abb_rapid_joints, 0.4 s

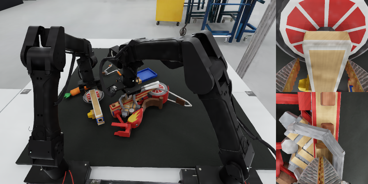R joints 52 126 108 -63 1 -75, 300 71 107, 12 12 -99, 81 56 17, 0. L joints -2 125 95 -75 8 -26, 348 254 57, -28 -13 -95, 43 -90 0, 57. Camera -195 -3 566, 75 4 -66, 4 -100 -1
T_ROB_R: MoveAbsJ [51.5,125.6,108.2,-62.5,0.6,-75.3], vmax, fine, tool0;
T_ROB_R: g_MoveTo 0.0;
T_ROB_L: MoveAbsJ [-1.8,125.3,95.2,-75.1,8.3,-25.8], vmax, fine, tool0;
T_ROB_L: g_MoveTo 56.7;

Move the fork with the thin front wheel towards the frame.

T_ROB_R: MoveAbsJ [51.5,125.7,109.8,-64.2,0.5,-75.3], vmax, fine, tool0;
T_ROB_R: g_MoveTo 0.6;
T_ROB_L: MoveAbsJ [-1.7,124.7,96.1,-76.5,8.4,-25.7], vmax, fine, tool0;
T_ROB_L: g_MoveTo 0.0;
